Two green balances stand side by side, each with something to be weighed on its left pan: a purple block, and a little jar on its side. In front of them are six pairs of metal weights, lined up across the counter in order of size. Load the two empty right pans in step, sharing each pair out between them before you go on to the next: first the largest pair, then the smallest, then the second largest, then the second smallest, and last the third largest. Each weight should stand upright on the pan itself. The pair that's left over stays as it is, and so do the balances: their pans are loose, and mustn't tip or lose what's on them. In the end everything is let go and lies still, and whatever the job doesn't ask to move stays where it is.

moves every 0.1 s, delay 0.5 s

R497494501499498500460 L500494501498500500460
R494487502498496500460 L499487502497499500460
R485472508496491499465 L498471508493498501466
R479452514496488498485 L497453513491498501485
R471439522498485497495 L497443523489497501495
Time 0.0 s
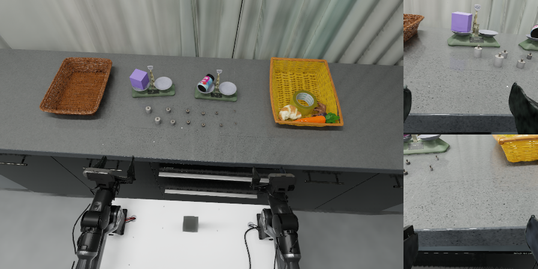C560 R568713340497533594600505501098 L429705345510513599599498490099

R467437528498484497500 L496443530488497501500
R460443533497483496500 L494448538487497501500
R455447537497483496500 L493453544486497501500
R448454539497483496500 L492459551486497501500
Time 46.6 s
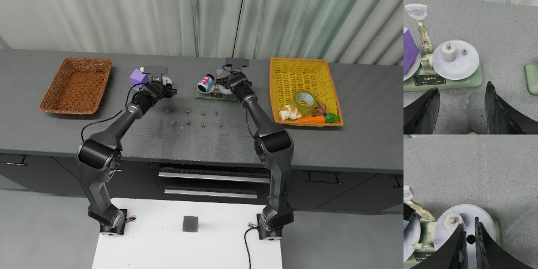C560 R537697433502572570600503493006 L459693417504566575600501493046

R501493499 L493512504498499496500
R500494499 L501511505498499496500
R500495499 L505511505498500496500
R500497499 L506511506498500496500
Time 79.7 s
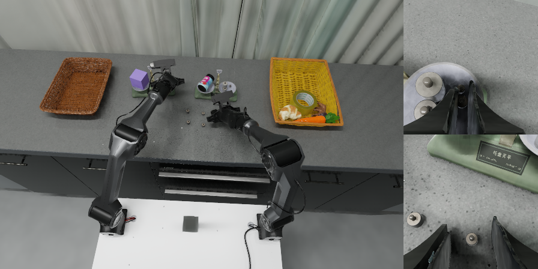C560 R522719409472570566592501539036 L465710443486571569598501519010

hold
R500499500500500500472 L501499500499500500506
R500499500500500500472 L501499500499500500506
R500500499500500500484
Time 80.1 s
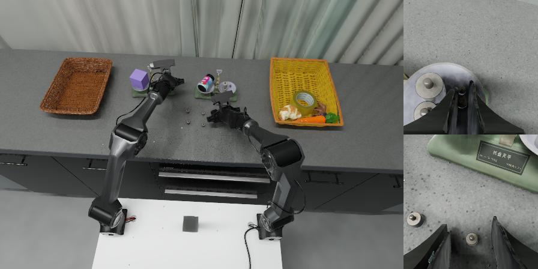C560 R522719409472570566592501539036 L465710443486571569598501519010

L499501497
L500502498
L500501498
hold
hold
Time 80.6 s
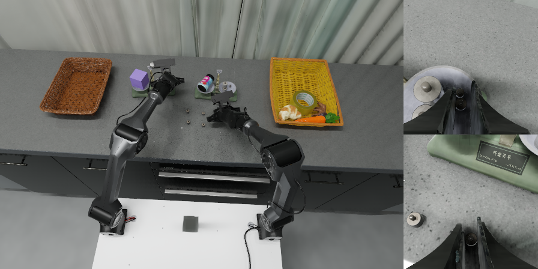C560 R522719409472570566592501539010 L465710444486570570598500519015

R500490500 L500494500502500499500
R500479500 L500489500503500499500
R502461501500504500500 L500479500505500498500
R504444504501508501500 L501470500506500498500
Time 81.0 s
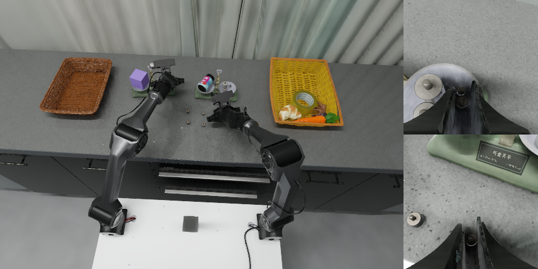C560 R522719409472570566592501539010 L465710443486571569598501519015

R519441513501520502500 L504466489506501499500
R533445519501529502500 L506465477504502499500
R540458528500532502500 L508473465503507500500
R542467534500530501500 L513482458502512500500
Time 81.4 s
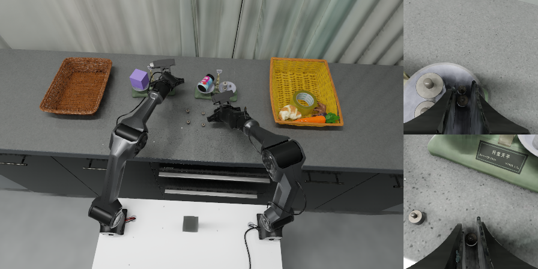C560 R522716409473571565593501538009 L465709443486571569598500519015

R529482542500520499500 L512491455502519501525
R520495547499512498500 L509496454502524501525
R511502540499506497500 L493502458501526501513
R507503530499503497500 L478508463500525501500
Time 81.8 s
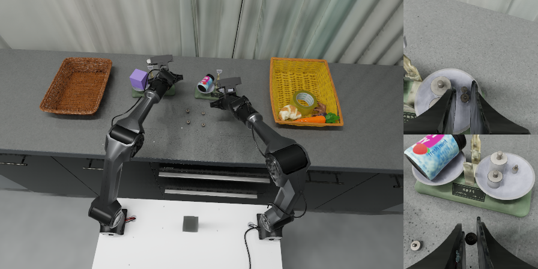C560 R531698414490570571599502512009 L465698437488569572598498518015

R505500515 L463513476499518501500
R504496507 L459515485499513501500
R504494503 L469514494499506499500
R504493502 L479512498499501498500
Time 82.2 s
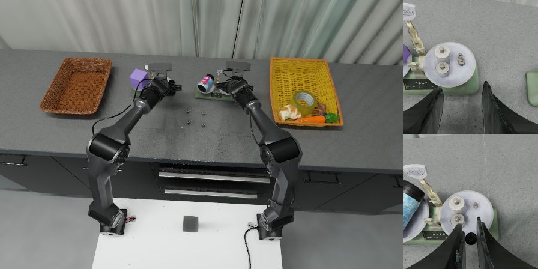C560 R537694428502570571600504493009 L466695420504569573600500494040

R504493501 L492508502500499497500
R504493501 L500507503500499497500
R504494501 L503506504500499496500
R503496501 L504506504500499496500
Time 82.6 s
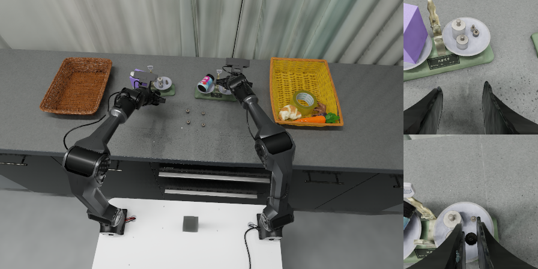C560 R537696432503571570600503492009 L451698412514571569597503477040

R502497501 L504507505500499496500
R501498500 L504507504500499497500
L503506504
L502506504
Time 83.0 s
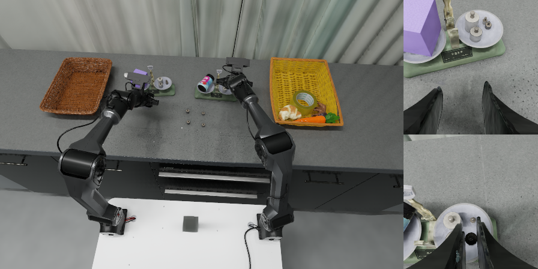C560 R538695432504571570600503492009 L448698412514572568597503477040

L502505502
L501503501
hold
hold
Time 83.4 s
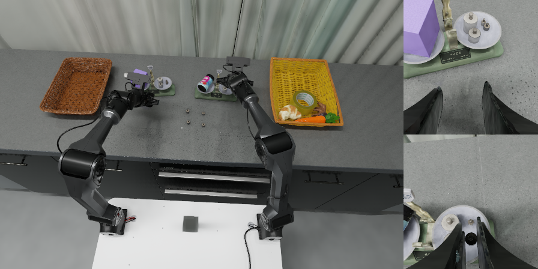C560 R538695432504570571600502492009 L449698412515571569597502477040

hold
R500507505
R501515511
R500526514
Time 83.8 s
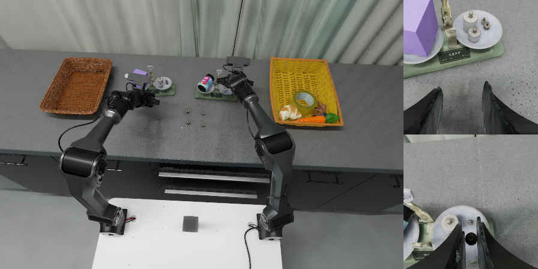C560 R538695432505570571600501492009 L449700413515571568597501478040

R500534516
R499530512
R499525507
R499518504
R499514503
R499509502
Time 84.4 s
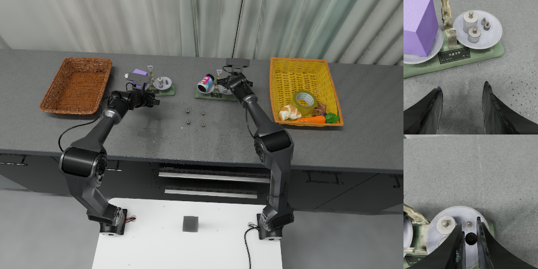C560 R539701435505571571600500493009 L449700413515571568598501478040

R499507501
R500504501
R499504501
R499504501
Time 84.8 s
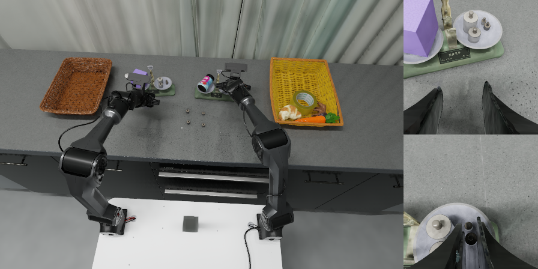C560 R539707437505570571600500493009 L449700413515571568598501478040

R500503501
R500503500
hold
hold
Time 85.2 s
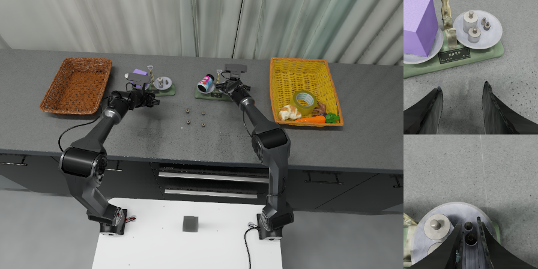C560 R539708437505570571600500493009 L449700413515571568598501478040

hold
hold
hold
R500500500500499500506
